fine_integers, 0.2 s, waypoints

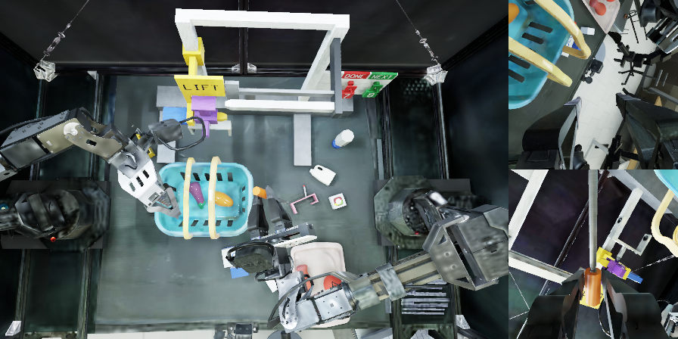R 28 -40 311, 95 21 -23, -30 83 -47, 16. L 19 140 309, -52 -53 -67, -45 -50 74, 36. Camera 1 -1 899, 14 -3 -99, 0 -100 3
2776,-4034,31141,-6401,16923,-2075,1591,1905,13980,30851,21800,-8514,-4077,3603

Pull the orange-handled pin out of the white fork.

2779,-4051,31117,-6407,16924,-2086,0,1810,13809,31481,21598,-8585,-3839,3630
